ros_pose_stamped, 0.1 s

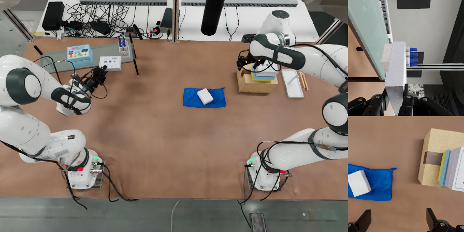R 486 -408 285, -1 2 -100, 15 -99 -2, 88. L 510 423 231, 86 -52 -2, 2 0 100, 25. Camera -204 25 1159, 40 -2 -91, 1 -100 2
right_pose: {position: {x: 0.4856, y: -0.4083, z: 0.2854}, orientation: {x: -0.997, y: -0.074, z: 0.003, w: 0.009}}
right_gripper: {position: 0.0882}
left_pose: {position: {x: 0.5104, y: 0.4233, z: 0.2309}, orientation: {x: 0.620, y: 0.352, z: 0.344, w: 0.612}}
left_gripper: {position: 0.0247}

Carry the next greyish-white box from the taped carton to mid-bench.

right_pose: {position: {x: 0.4827, y: -0.4640, z: 0.2967}, orientation: {x: -0.999, y: -0.048, z: 0.002, w: -0.003}}
right_gripper: {position: 0.0886}
left_pose: {position: {x: 0.5435, y: 0.4527, z: 0.2083}, orientation: {x: 0.601, y: 0.374, z: 0.370, w: 0.601}}
left_gripper: {position: 0.0000}
